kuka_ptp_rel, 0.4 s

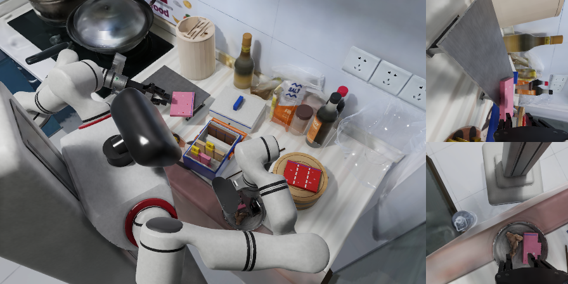R joints 60 80 -116 -110 -99 -106 83, 262 -157 89, 0 0 -100, 8 100 0, 35. L joints 41 -97 61 97 62 82 176, 221 313 126, 73 -56 -40, 34 -21 92, 31. Camera 9 -397 978, 27 46 -84, 86 -50 0

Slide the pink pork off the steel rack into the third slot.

R: GRIP(34.7)
L: PTP_REL {A1 -1.53, A2 -15.52, A3 -1.01, A4 -25.42, A5 -4.81, A6 13.52, A7 29.33}
L: GRIP(29.7)
